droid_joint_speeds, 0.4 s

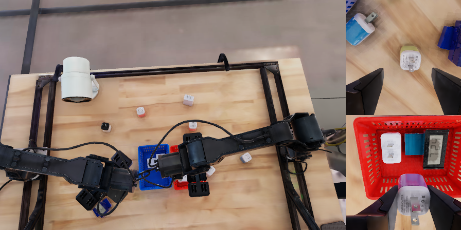R joints 7 112 92 -71 0 6, -40 -103 103, 1 -2 -100, 100 1 1, 29. L joints -12 99 69 -63 1 31, -63 178 84, -1 3 -100, -73 69 2, 50. Camera -152 -25 942, 33 -2 -94, -8 -100 0

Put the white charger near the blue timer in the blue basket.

[0.05, 0.07, 0.09, -0.02, 0.00, 0.03, 1.00, -0.02, -0.03, -0.08, 0.05, 0.00, 0.03, 0.38]
